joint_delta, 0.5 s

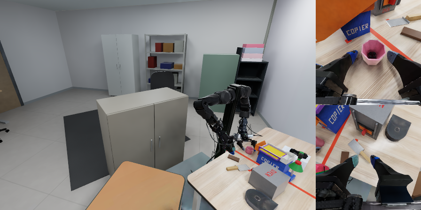R joints 22 90 -84 118 69 -17 6, 205 -221 150, 60 25 -76, 38 -92 0, 30. L joints 0 -35 69 64 -34 9 -35, 195 70 21, 70 -58 -42, -64 -77 0, 79. Camera 590 -1112 843, -76 52 -39, 56 83 0

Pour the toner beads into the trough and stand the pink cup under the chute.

R500500500500500500500499 L498501502494501494495483
